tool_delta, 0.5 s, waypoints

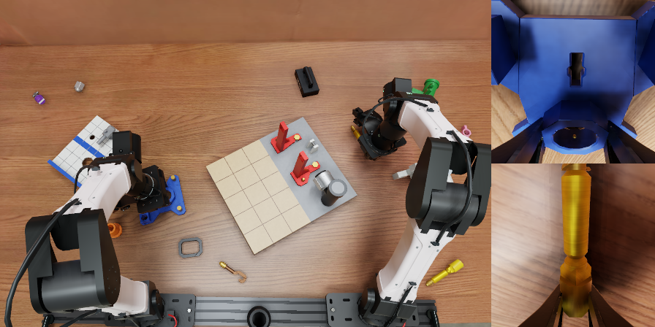R 335 874 361, -1 100 -2, 91 1 42, 20. L -206 864 243, 24 97 7, -26 -1 97, 44. Camera 888, 0 93 36, 100 0 0

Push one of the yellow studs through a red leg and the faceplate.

R503497451489512475480 L489501466485502525456
